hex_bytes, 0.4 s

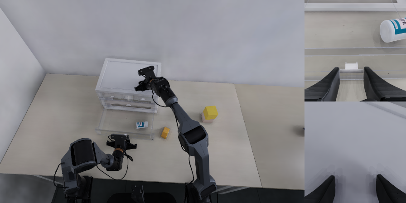R -20 773 613, -34 69 64, 89 1 46, 50. L -135 977 370, 8 57 82, 99 1 -10, 29. Camera 1016, 2 84 53, 100 -3 0

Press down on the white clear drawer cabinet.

8067FF7FF7F27FC7F87D097D7F0A05800800800D00
